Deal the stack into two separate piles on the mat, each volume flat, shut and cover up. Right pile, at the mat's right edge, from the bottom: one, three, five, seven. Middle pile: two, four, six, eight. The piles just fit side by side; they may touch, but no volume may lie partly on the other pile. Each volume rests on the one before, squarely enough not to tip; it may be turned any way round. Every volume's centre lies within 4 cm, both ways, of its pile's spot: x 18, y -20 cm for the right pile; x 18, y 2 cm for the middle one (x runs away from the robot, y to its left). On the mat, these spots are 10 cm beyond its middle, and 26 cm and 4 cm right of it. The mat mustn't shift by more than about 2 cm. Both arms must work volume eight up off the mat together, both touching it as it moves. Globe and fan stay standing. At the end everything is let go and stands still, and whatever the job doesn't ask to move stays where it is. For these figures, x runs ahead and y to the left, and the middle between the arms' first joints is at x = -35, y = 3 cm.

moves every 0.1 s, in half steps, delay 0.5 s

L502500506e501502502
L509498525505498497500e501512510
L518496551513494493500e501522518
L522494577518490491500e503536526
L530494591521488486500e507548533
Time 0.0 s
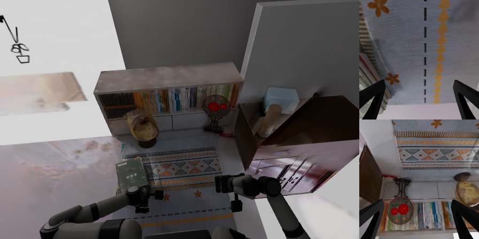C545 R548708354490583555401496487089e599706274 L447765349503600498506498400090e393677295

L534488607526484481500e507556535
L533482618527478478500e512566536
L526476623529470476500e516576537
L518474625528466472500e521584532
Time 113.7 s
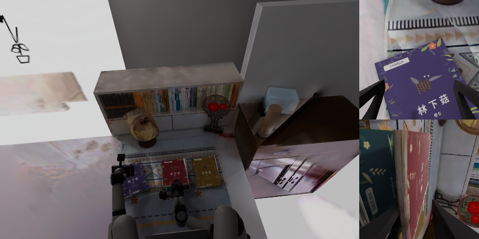C545 R488783389488545588494411545045e561746302 L407776411502575566600497500090e428747301

R517508446503500497500
R515490461514502498500
R478498473513498501500
R445514479507492502500
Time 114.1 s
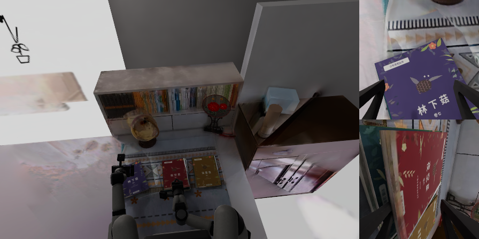C545 R488785385488554583494416554060e562745304 L407776411502575566600497500090e428747301

R458518490502494501500
R456516489502492501500
R444518490504490499500e463510510
R441520487502490499500e461510510
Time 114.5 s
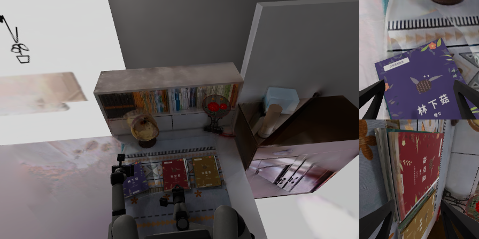C545 R488782377488548587494412548060e564745300 L407776411502575566600497500090e428747301

R438514491504490501500
R435512496506492500500
R445514494504492501500
R443514503504492501500 L479516508499488498500
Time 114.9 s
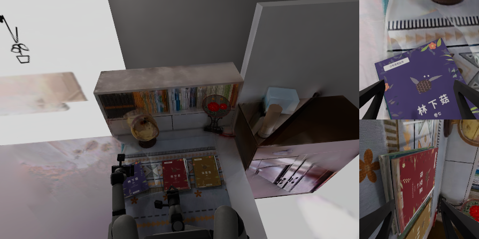C545 R478784376483544588493410544060e558748300 L407776411502575566600497500090e428747301

R438524508504490499500 L461532516501476498500
R439526510502492501500 L458532519501474498500
R443518519505494503500 L466530519501476498500
R440524522504492501500 L462526522502474499500
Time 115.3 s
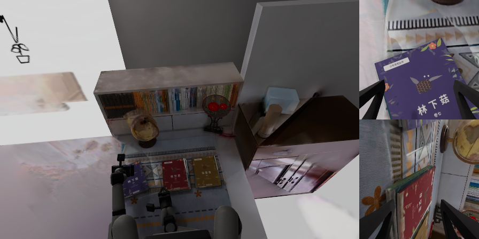C545 R465783376477540589492408539060e549750302 L407776411502575566600497500090e429747302

R441526520502492501500 L466526519502476499500
R443524519502492501500 L469532516501478498500
R439528520502492501500 L463534518499476498500
R456528514 L474526513500482500500
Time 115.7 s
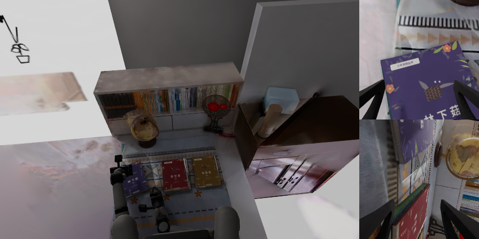C545 R452785378470534589490406533060e539751303 L400783414494575566599494515090e434747307

R483526505 L502520508501494502500
R499530496 L514526498
R507540496 L517528487
R507544496 L524534479
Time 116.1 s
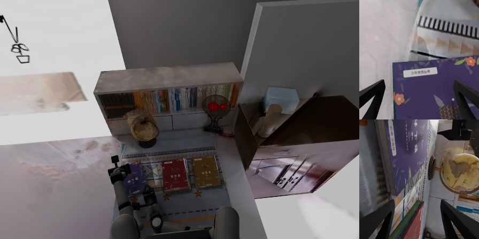C545 R439787383464529588488404527060e529751305 L392791417484575564594493532090e438744313

R505534497 L529530476
R505522495 L528514480
R507520494 L536514480e514520474
R507520494 L536514478
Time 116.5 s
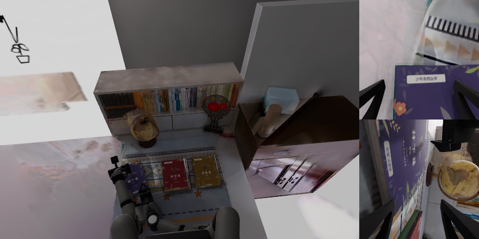C545 R436789385463528589488404526060e524751306 L393794419482574565594492535090e441744315

R507520494 L540514479
R507520494 L542516479
R507516494 L547514482
R503510497 L546516480
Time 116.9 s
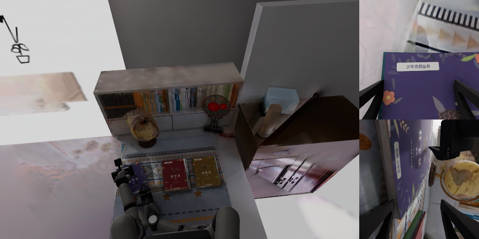C545 R436790385463529589488404526060e523751306 L398796416480573565594495535090e444747311

R504508499 L542516481
R504506499 L538514480
Re500504492 L525512485e508510483
L525514483
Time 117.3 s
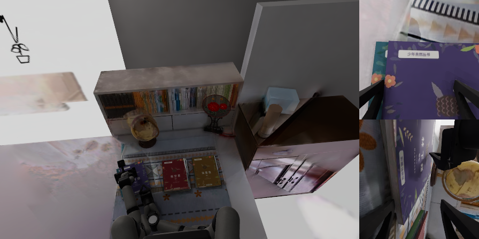C545 R436792384463530588488405528060e523751305 L404796413480573565594495535090e447750307

Re500504494 L516508490e499506488
L525516483
Re501502496 L516510490e501506487
L523516484
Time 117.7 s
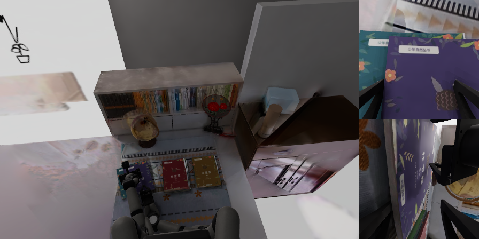C545 R437793384464530588489405528060e523751305 L411796411481573565594494535090e451752304

Re501502498 L518510489e501506487
L523514486
L516496490
L509488487
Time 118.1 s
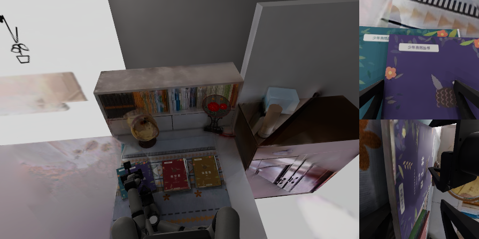C545 R437793384464530588489405528060e523751304 L413796410480573565593494535090e451753303

L502476491
L497464497
L484460502500512500500e480496503
L470458506501522502500e451494501
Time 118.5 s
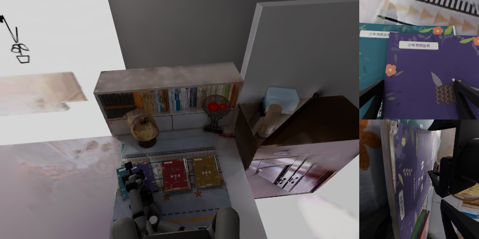C545 R437793384464530588489405528060e523751304 L416796409480574565594494535090e451754301

L458456507502526506500
L460464506500524506500
L470472506499522504500
L477476506499518504500
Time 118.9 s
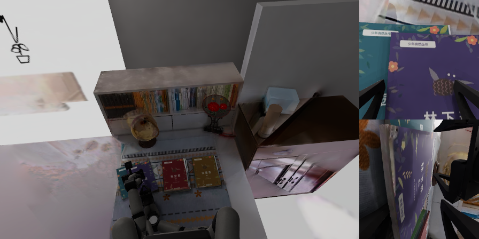C545 R437793384464530588489405528060e523751304 L417791408485575564595492531090e449753301

L480482503499514502500
L484486502500512500500
L488490501500510500500
L490492501501508502500
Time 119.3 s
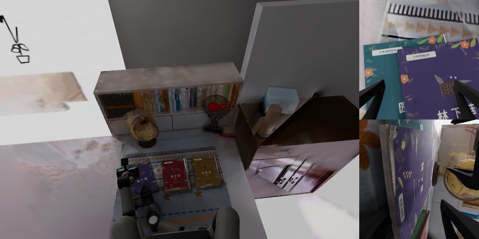C545 R437793384464530588489405528060e523751304 L410783410494574567599495515090e438751301

L490492501499506502500
Re499504490 L492492502500506500500
Re499506490 L493492504500508500500
L494494502500508500500
